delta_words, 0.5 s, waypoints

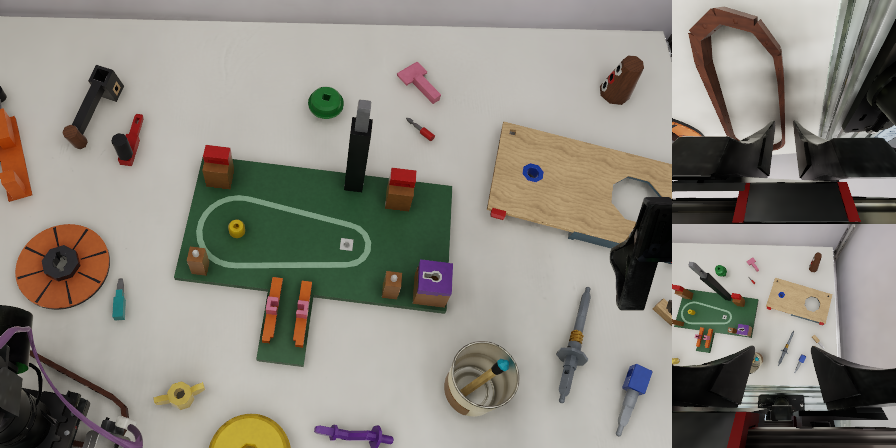R 327 558 254, -1 56 83, 100 0 1, 91. L -332 849 139, 0 100 0, -17 0 -99, 30. Camera 863, 4 90 44, 100 -4 0

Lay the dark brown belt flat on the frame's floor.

R right 0 tipaway 0 L up 1 away 1 tipaway 0 close 30
